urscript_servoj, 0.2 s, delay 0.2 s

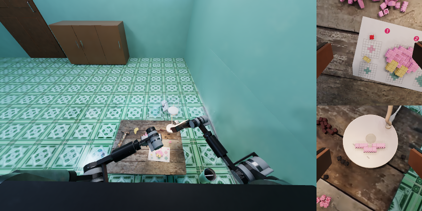R joints 128 -89 -119 -62 21 65 -6, 660 -146 103, 45 26 -86, 50 -86 0, 74. L joints -104 -111 152 -72 5 95 -73, 494 52 102, 13 3 -99, 18 -98 0, 73. Torso joints 372. Base. Camera 133 0 940, 69 0 -73, 1 -100 0
servoj([2.2379, -1.5517, -2.0768, -1.0775, 0.3745, 1.1276, -0.1031]) # right
rq_move(1) # right
servoj([-1.8144, -1.9335, 2.6457, -1.2636, 0.0852, 1.6588, -1.2779]) # left
rq_move(2) # left
set_torso([0.372])
set_base([0.000, 0.000, 0.0000])

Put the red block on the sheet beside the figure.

halt
